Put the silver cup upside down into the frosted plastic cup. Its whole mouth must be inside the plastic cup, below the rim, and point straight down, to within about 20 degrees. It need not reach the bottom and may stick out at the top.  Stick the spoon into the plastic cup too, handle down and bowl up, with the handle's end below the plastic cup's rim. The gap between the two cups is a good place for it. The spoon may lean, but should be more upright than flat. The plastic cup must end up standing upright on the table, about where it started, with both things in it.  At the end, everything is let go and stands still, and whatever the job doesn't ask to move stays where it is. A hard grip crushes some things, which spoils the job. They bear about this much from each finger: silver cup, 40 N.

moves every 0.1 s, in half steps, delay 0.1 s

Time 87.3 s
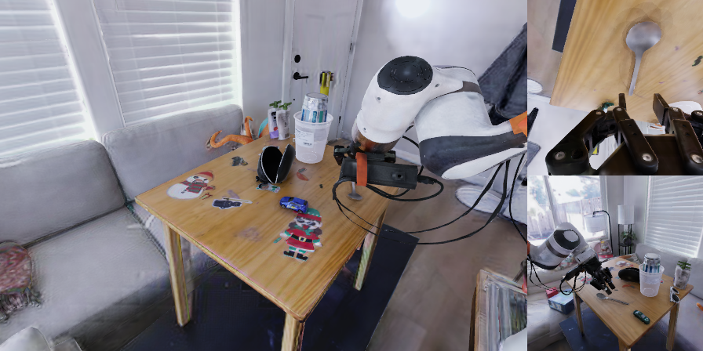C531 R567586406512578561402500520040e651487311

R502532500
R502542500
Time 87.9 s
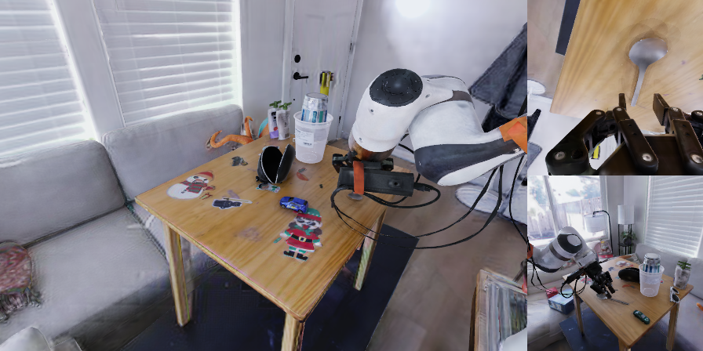C531 R567593406515579559402503521040e647486314

R500528502506498506500
R500526502504498506500
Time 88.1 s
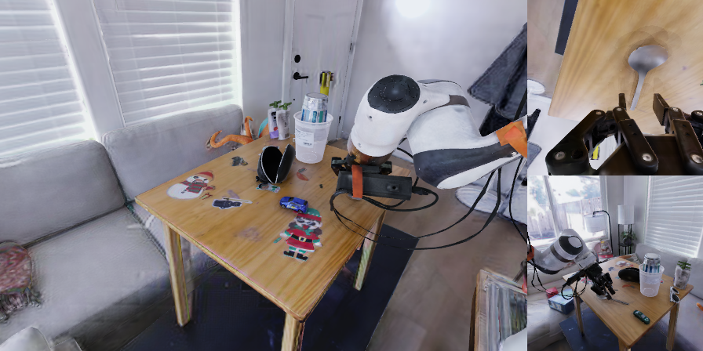C531 R567595406515579560402503521040e647486315

R502526504504498506500
R502520504504498506500
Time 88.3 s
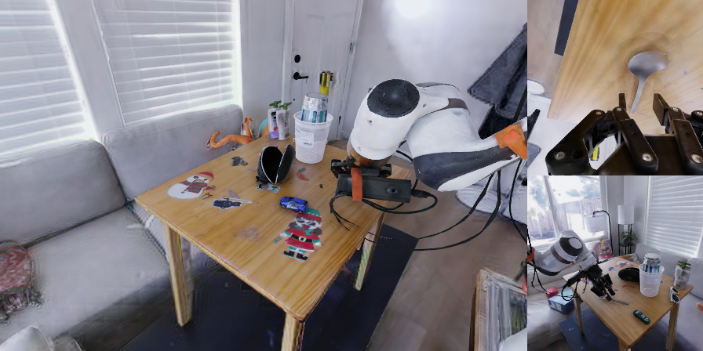C531 R567596406514579560402503520040e646486315

R502514504504498506500
R502510504504498506500
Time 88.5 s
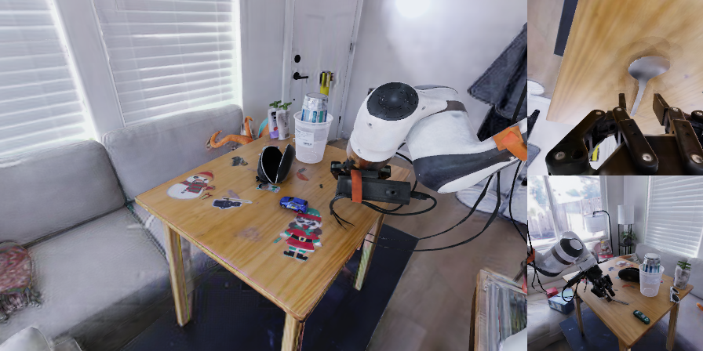C531 R567597406514579560402503520040e646486316

R500508504504498506500
R502506504504498506500
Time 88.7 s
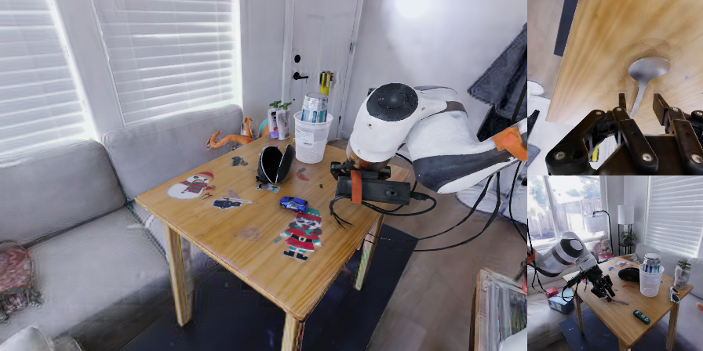C531 R567597406514579560402502520040e646486316

R502506504504498506500
R504506502
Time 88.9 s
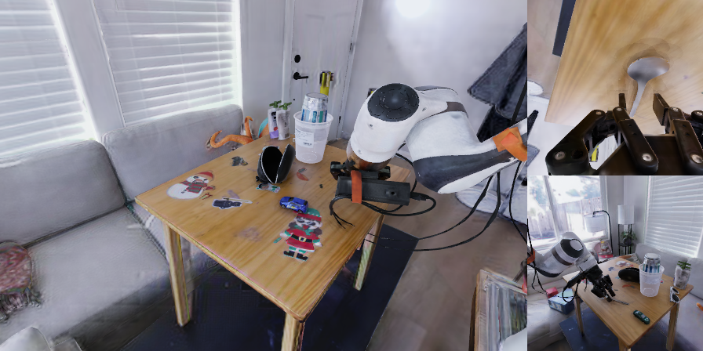C531 R567597406513579560402501520040e645486316

R502504500
hold
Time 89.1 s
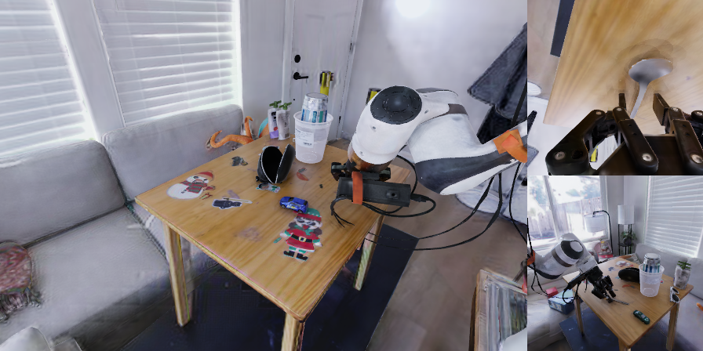C531 R567598407512579561402500520040e645486316

R500496498
R500496498
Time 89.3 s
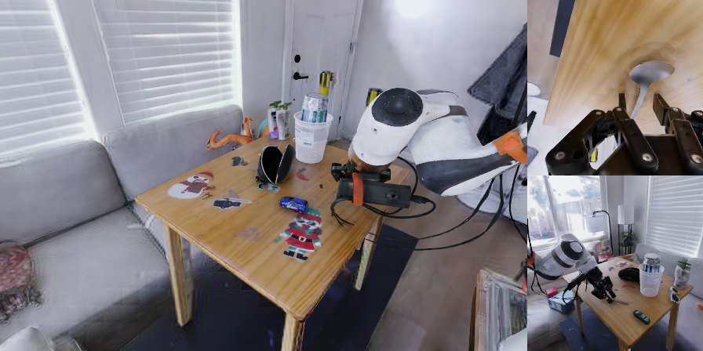C531 R567598406512579561402500519040e645486316

R502496498
R502496498
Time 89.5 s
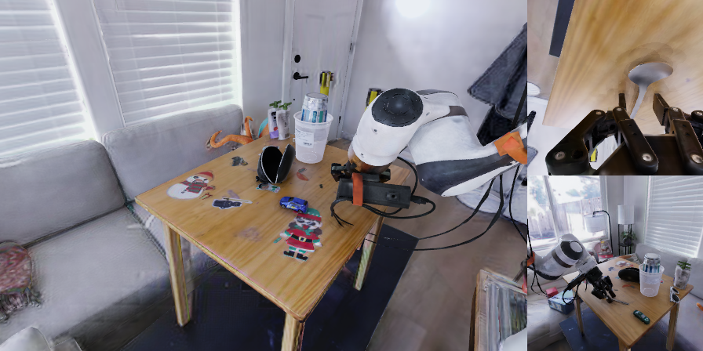C531 R567598406512578561402500519040e645486315

R502496500
R502496500
R502496500
hold
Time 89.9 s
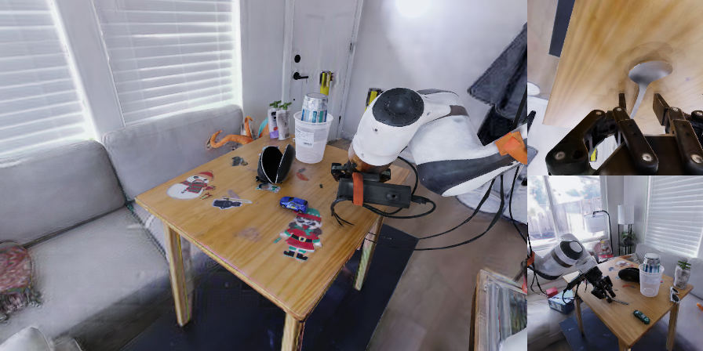C531 R567598406512578561402499519040e646486315

hold
hold
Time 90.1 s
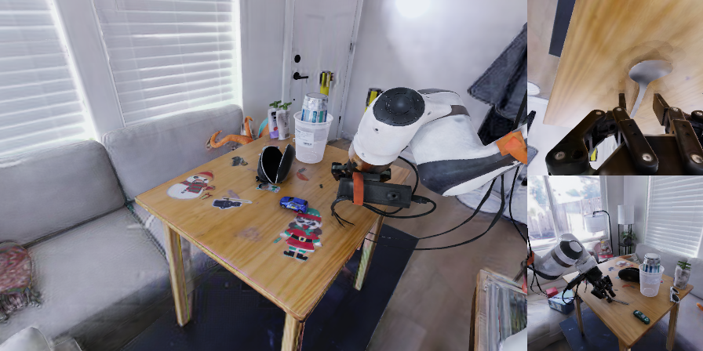C531 R567598406511578561402499519040e646486315

hold
hold
R500502500500500498460
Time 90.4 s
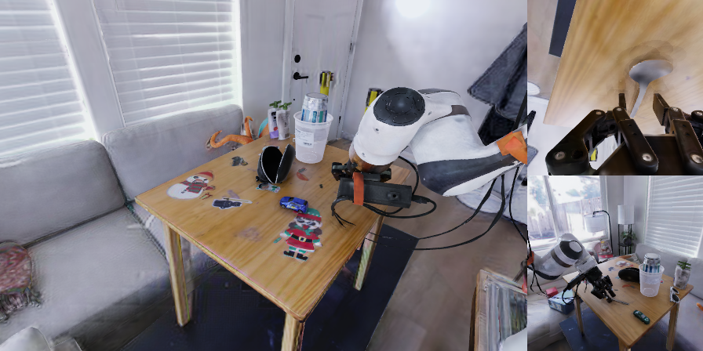C531 R567598406511578561402499519038e646486315

R500502500500500498460
R500502500500500498464
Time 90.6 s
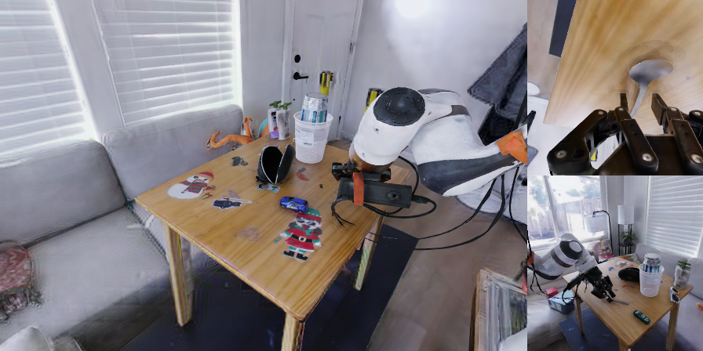C531 R567598406511578561402499519022e646486315

R500502500500500498474
R500502500500500498483
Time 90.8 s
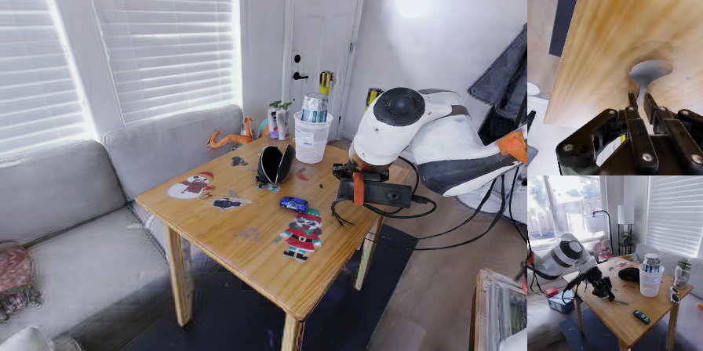C531 R567598406511578561402499519007e646486315

R500502500500500498493
R500500500500502498494
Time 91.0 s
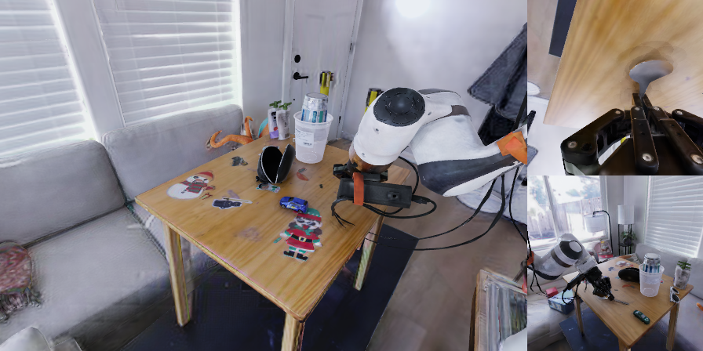C531 R567598406511578561402499519006e646486315

R502500500500502498494
R500486502494504502494
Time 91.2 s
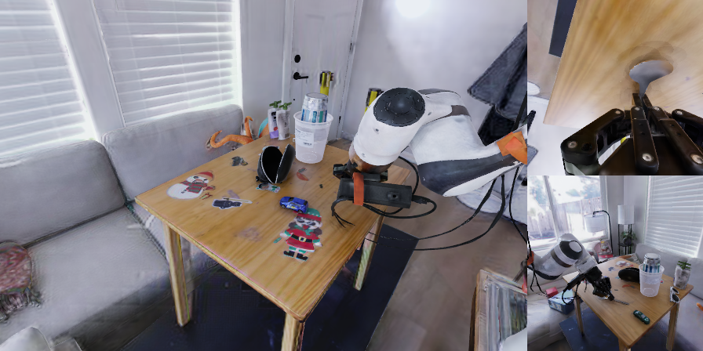C531 R567598406512578561402500519006e646486315

R500470504488506508494
R500438514476512516494
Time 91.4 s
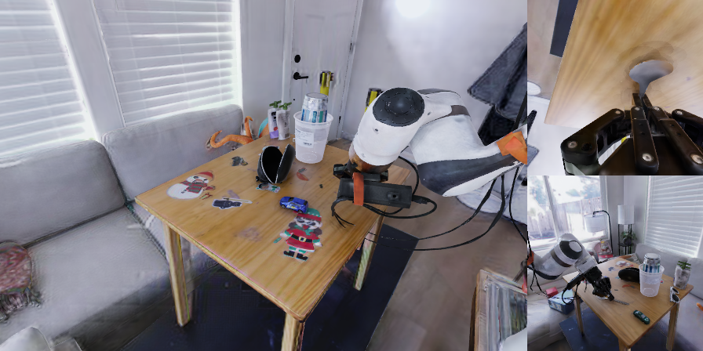C531 R567597406512579560402499521006e646486315

R500410526466516522494
R498382546458518528494
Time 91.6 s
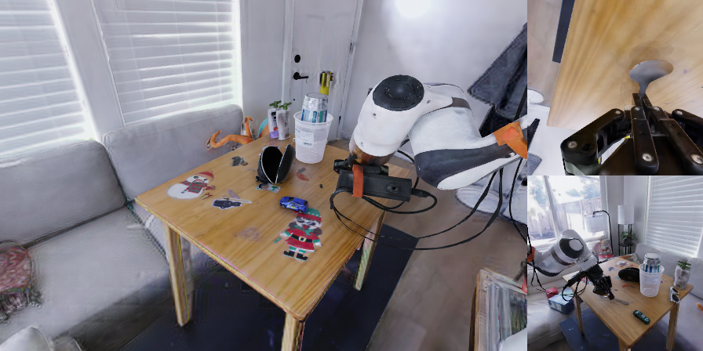C531 R568591408510586551404496527006e649486314

R494366558454518532494
R490362574450520534494
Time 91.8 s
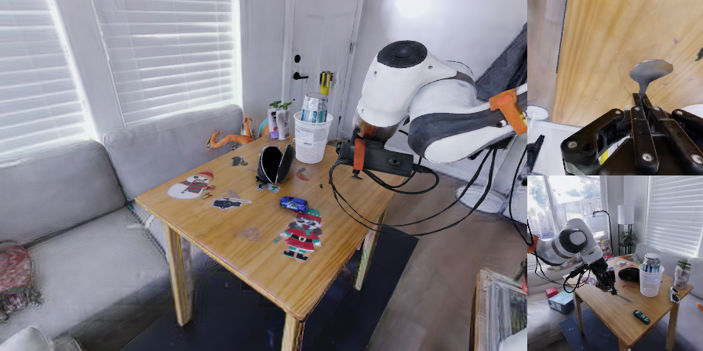C531 R569581413506591540406491533006e651487314

R484366586448520536494
R476374598448520536494
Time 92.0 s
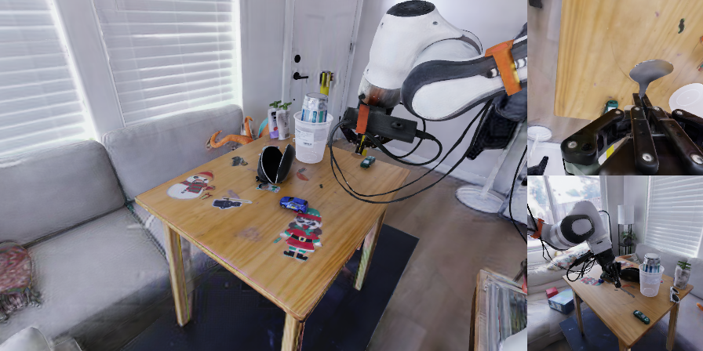C531 R570573417501595531409488539006e652486315

R468386608448520534494
R459400618446520532494
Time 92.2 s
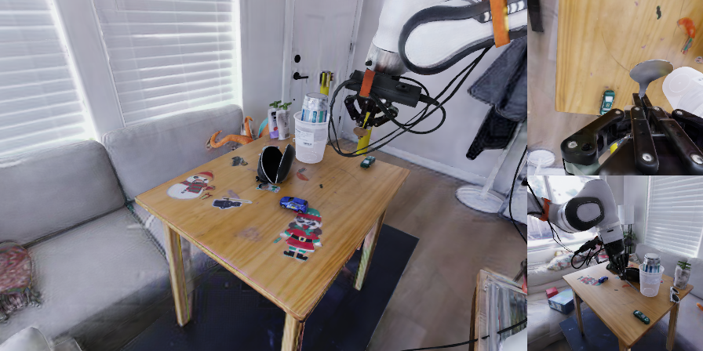C531 R570561424490598516414484548006e650486321

R453408626446520532494
R449418628446520532494
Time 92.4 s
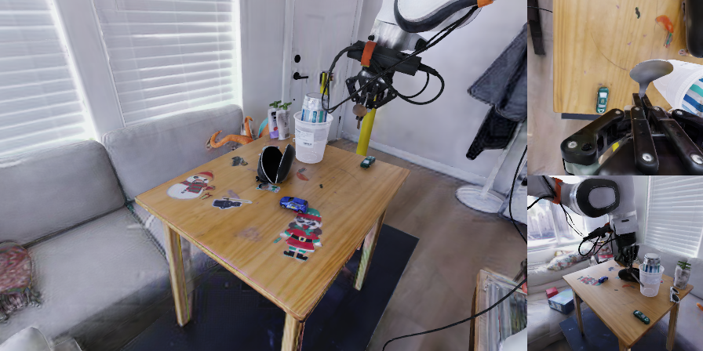C531 R569555429484599506417484553006e646487327

R451426632448520532494
R451438626450520532494
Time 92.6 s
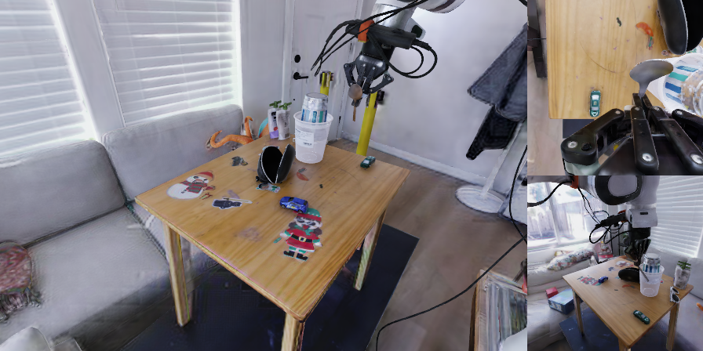C531 R566548438472596490423484562006e638490339

R451446620450520530494
R450460606450520530494
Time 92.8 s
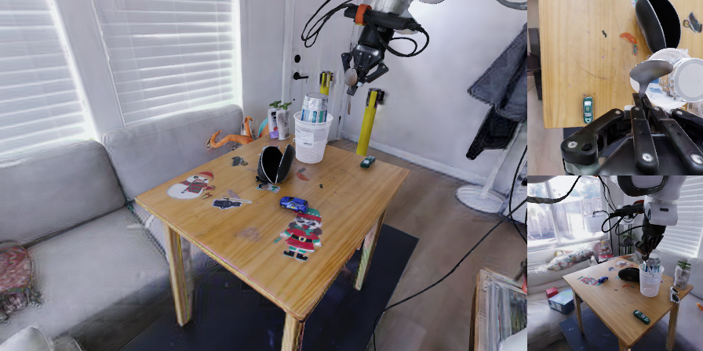C531 R564544445463590479428486568006e633494349

R450472596452520530494
R454486578454520526494
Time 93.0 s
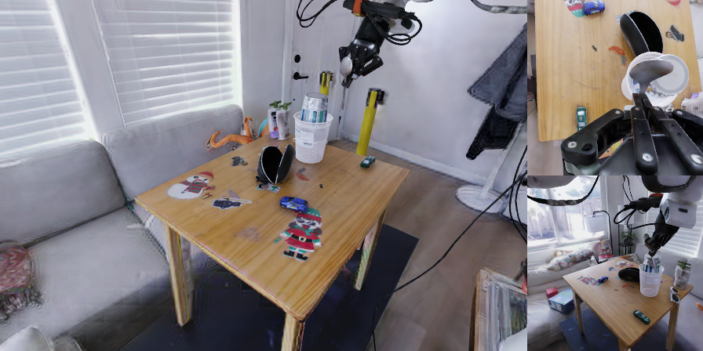C531 R561542449455585472432488572006e630498357

R458496560456520524494
R462502542460518520494
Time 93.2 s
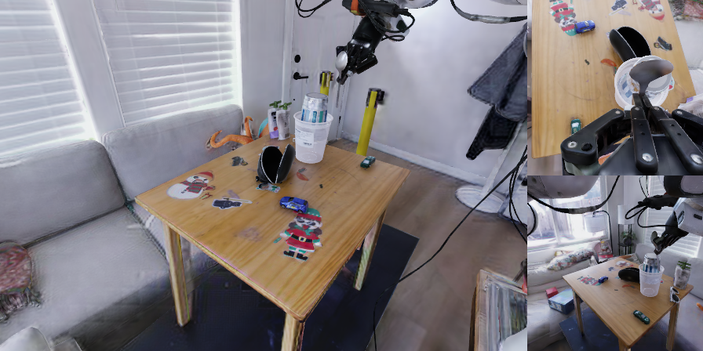C531 R559541453448577464436492576006e629504365

R466504528466518518494
R472502518474514512494
